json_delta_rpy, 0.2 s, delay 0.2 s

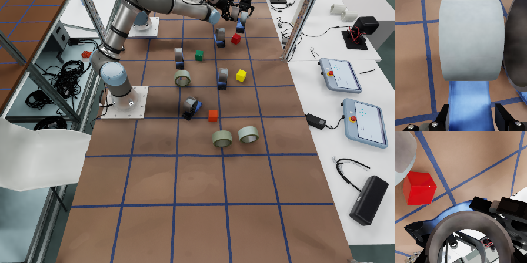R 675 216 193, 74 15 -66, 22 87 44, 80. L 738 257 122, -17 -52 -84, -98 18 8, 54. Camera 430 -1154 989, -1 50 -86, 100 0 -1

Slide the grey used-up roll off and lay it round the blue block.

{"right": {"position": {"x": -4.1, "y": 6.9, "z": 8.7}, "grip": 0.45}, "left": {"position": {"x": -0.1, "y": 0.3, "z": -0.2}, "grip": 0.15}}
